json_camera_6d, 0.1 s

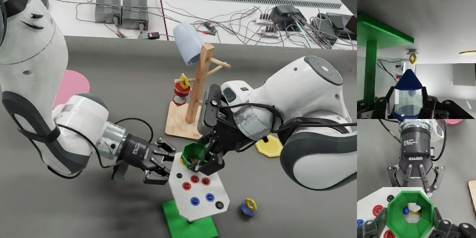R 45 90 706, -54 48 69, 20 -72 66, 68. L 11 137 777, 90 40 15, 20 -71 68, 40. Camera 787, 14 -64 -75
{"right": {"position": [0.045, 0.090, 0.706], "rotation": [-0.814, -0.498, -0.299, 0.200, -0.724, 0.660], "gripper": 0.068}, "left": {"position": [0.011, 0.137, 0.777], "rotation": [-0.378, 0.584, 0.718, 0.195, -0.708, 0.678], "gripper": 0.040}}

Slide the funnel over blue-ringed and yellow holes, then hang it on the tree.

{"right": {"position": [0.032, 0.080, 0.712], "rotation": [-0.816, -0.497, -0.295, 0.202, -0.723, 0.660], "gripper": 0.028}, "left": {"position": [0.011, 0.137, 0.777], "rotation": [-0.379, 0.584, 0.718, 0.195, -0.708, 0.679], "gripper": 0.001}}
